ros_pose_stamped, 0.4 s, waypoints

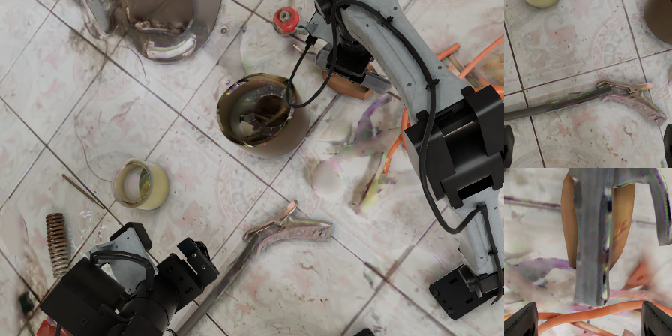R 422 -224 141, 6 4 -100, 42 -91 -1, 66. L 276 208 310, 45 0 -90, 0 -100 0, 98. Camera 118 -82 868, 34 17 -92, -53 -77 -34
right_pose: {position: {x: 0.4217, y: -0.2244, z: 0.1410}, orientation: {x: -0.977, y: -0.212, z: -0.034, w: 0.014}}
right_gripper: {position: 0.0659}
left_pose: {position: {x: 0.2760, y: 0.2078, z: 0.3101}, orientation: {x: 0.974, y: 0.002, z: 0.229, w: 0.002}}
left_gripper: {position: 0.0982}

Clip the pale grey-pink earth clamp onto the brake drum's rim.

right_pose: {position: {x: 0.4223, y: -0.2252, z: 0.1462}, orientation: {x: -0.976, y: -0.212, z: -0.037, w: 0.009}}
right_gripper: {position: 0.0658}
